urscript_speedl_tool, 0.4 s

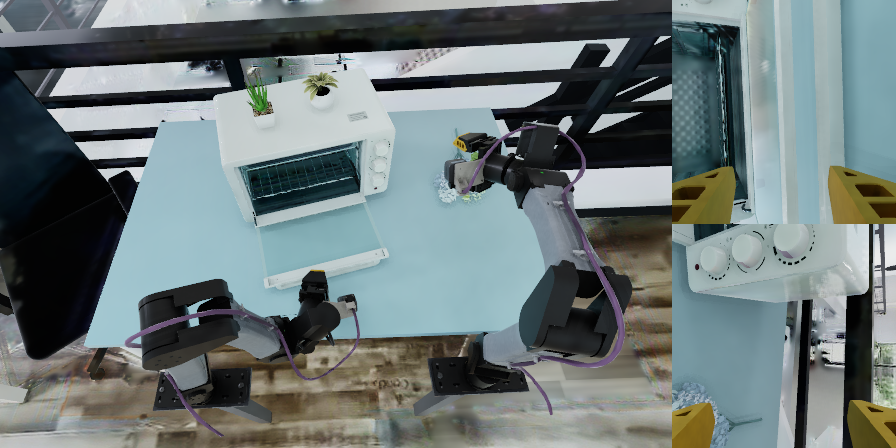R 263 619 570, -55 45 71, -11 -88 47, 61. L -55 829 363, 18 35 92, 6 93 -37, 44. Camera 893, -2 84 54, 100 2 0

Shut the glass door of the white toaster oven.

speedl(in_tool([0.000, 0.000, 0.000, 0.00, 0.00, 0.00]), a=5) # right
rq_move(92) # right
speedl(in_tool([-0.002, 0.000, 0.004, 0.00, 0.00, 0.00]), a=5) # left
rq_move(131) # left
